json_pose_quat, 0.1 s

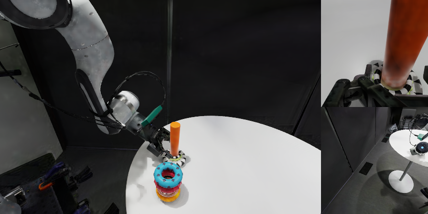R 576 -159 59, 34 -81 -48, -92 -40 2, 79. Camera 186 -484 542, 61 63 -47, 72 -70 -1
{"arm": {"position": [0.576, -0.159, 0.059], "rotation": [0.287, 0.720, -0.468, 0.423], "gripper": 0.079}}

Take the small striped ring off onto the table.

{"arm": {"position": [0.580, -0.159, 0.050], "rotation": [0.270, 0.729, -0.466, 0.422]}}
